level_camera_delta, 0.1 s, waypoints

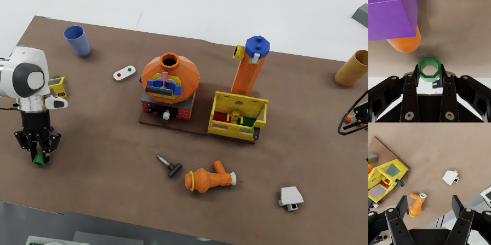R 375 462 193, -23 97 12, 49 22 -85, 75. L -461 740 248, -8 71 -70, 99 0 -11, 36. Camera 763, 1 89 46, 100 -1 0

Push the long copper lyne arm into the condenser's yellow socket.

R500500500500499500501 L510470500505510497464
